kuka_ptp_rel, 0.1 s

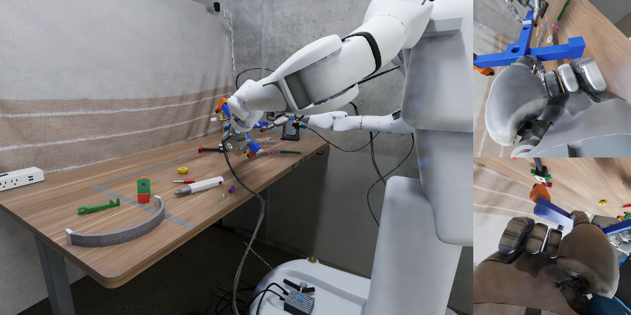R joints -81 -25 -1 -120 -65 12 -10, 495 -121 161, 66 37 -65, -72 6 -70, 25, tips -48 -145 233, -46 -178 233, -20 -142 134, 1 -143 131, 21 -149 123. L joints 40 68 37 -120 -105 29 20, 493 65 157, 9 -99 6, 26 -4 -97, 0, tips -57 161 213, -58 167 214, -32 149 122, -11 151 120, 9 157 112. Camera -16 916 329, 50 -82 -27, -85 -52 0

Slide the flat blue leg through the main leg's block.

R: GRIP(0.0)
L: PTP_REL {A1 -0.10, A2 -0.38, A3 0.15, A4 -0.16, A5 0.00, A6 -0.01, A7 0.49}
